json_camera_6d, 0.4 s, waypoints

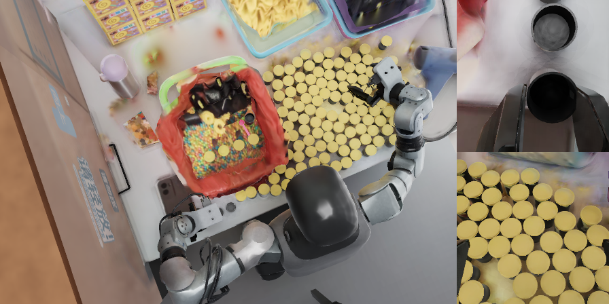R 348 -194 1193, -56 -45 69, 74 -65 17, 82. L -66 181 1266, 38 -3 92, 36 92 -12, 26. Camera 1325, 0 -14 -99
{"right": {"position": [0.348, -0.194, 1.193], "rotation": [-0.373, -0.605, -0.703, 0.737, -0.654, 0.171], "gripper": 0.082}, "left": {"position": [-0.066, 0.181, 1.266], "rotation": [0.851, -0.379, -0.363, 0.362, 0.925, -0.118], "gripper": 0.026}}

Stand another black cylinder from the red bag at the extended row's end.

{"right": {"position": [0.348, -0.194, 1.193], "rotation": [-0.373, -0.605, -0.703, 0.737, -0.653, 0.171], "gripper": 0.082}, "left": {"position": [-0.064, 0.185, 1.281], "rotation": [0.829, -0.426, -0.361, 0.409, 0.904, -0.127], "gripper": 0.023}}
